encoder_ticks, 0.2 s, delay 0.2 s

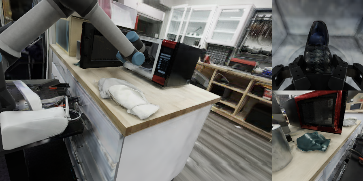R joints -186 -47 82 -181 -77 -8, 884 94 114, 84 13 -53, 16 -99 0, 63. Camera 130 -659 267, 62 69 -37, 78 -60 19
-71,1512,2976,-17,1172,1956,63

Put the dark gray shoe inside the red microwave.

-70,1525,2962,-17,1173,1958,24
